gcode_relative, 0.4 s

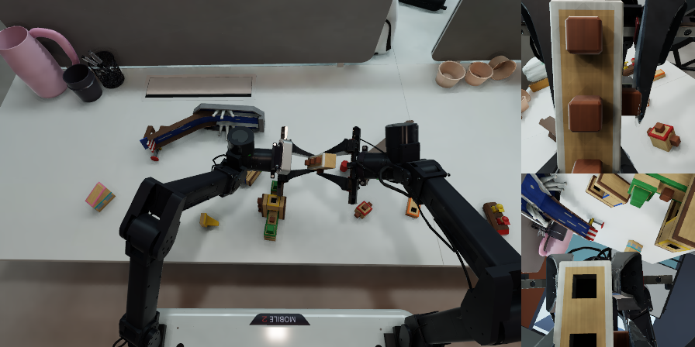R 367 -107 197, 26 87 -42, -92 9 -39, 42. L 386 -89 168, -8 -100 -3, -91 8 -40, 31. Camera 2 7 865, 46 4 -89, 1 -100 -4

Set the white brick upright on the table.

T1 G91 G1 X0.0 Y0.0 Z0.0 A0.0 B0.0 C0.0 S60.9
T2 G91 G1 X0.0 Y0.0 Z0.0 A0.0 B0.2 C0.0 S0.0
